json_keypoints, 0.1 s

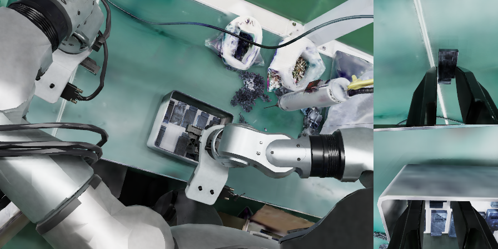R 164 -2 24, -1 0 -100, 4 100 0, 23. L 235 255 39, 0 3 -100, 17 98 2, 18. Camera 72 229 689, 18 -28 -94, 28 -90 32
{"right": {"points": [165.4, -1.4, 144.2, 163.2, -23.6, 24.3, 165.0, 19.9, 24.1]}, "left": {"points": [235.5, 251.8, 158.9, 238.3, 273.4, 39.4, 231.8, 236.3, 38.4]}}

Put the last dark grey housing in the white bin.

{"right": {"points": [164.5, -1.4, 159.1, 162.4, -28.2, 39.2, 164.6, 24.5, 39.0]}, "left": {"points": [225.8, 218.4, 200.4, 227.0, 234.4, 80.4, 222.1, 203.0, 80.4]}}
